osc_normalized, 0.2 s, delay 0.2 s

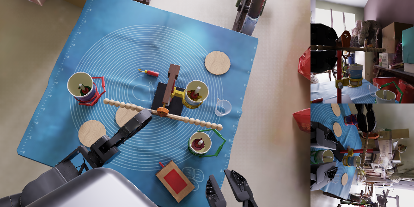R 254 -133 192, 69 69 -21, 71 -71 0, 31. L 311 103 232, 91 -40 6, 8 3 -100, 11. Camera 165 10 941, 25 12 -96, 43 -90 0

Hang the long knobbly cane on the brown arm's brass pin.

[0.000, 0.000, 0.000, 0.000, 0.000, 0.000, 0.27, 0.026, 0.008, -0.002, 0.000, 0.000, 0.000, 1.00]
